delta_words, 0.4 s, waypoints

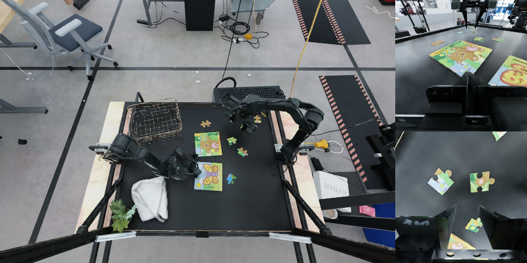R 236 868 431, 0 100 0, 69 0 -72, 43. L -11 897 258, 68 39 62, 67 0 -74, 0. Camera 910, 0 91 42, 100 0 0

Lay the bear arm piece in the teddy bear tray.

R right 112 down 6 away 42 ccw 33 tipright 1 open 9 L right 0 tipaway 0
